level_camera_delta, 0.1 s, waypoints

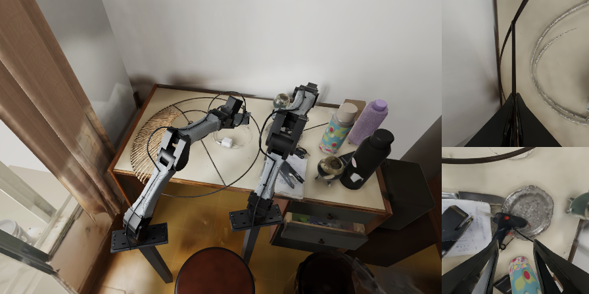R 314 836 786, -6 97 24, 22 -22 95, 55. L 39 859 891, 6 61 79, -2 79 -61, 6. Camera 969, 0 78 63, 100 0 0

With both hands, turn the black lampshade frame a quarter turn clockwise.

R500500500500499499501 L508532504499504505494
